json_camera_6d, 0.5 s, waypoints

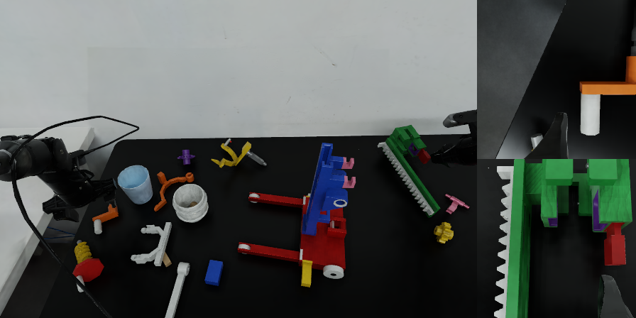R 507 -7 734, -9 13 99, 97 -20 12, 30. L -332 113 683, 1 54 84, 91 -35 21, 78. Camera 635, -4 -68 -73
{"right": {"position": [0.507, -0.007, 0.734], "rotation": [-0.208, -0.972, 0.109, 0.974, -0.195, 0.116], "gripper": 0.030}, "left": {"position": [-0.332, 0.113, 0.683], "rotation": [-0.409, -0.764, 0.499, 0.913, -0.350, 0.211], "gripper": 0.078}}

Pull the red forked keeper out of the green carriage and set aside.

{"right": {"position": [0.501, -0.001, 0.779], "rotation": [-0.195, -0.975, 0.108, 0.976, -0.182, 0.116], "gripper": 0.030}, "left": {"position": [-0.332, 0.113, 0.683], "rotation": [-0.408, -0.765, 0.499, 0.913, -0.350, 0.211], "gripper": 0.079}}
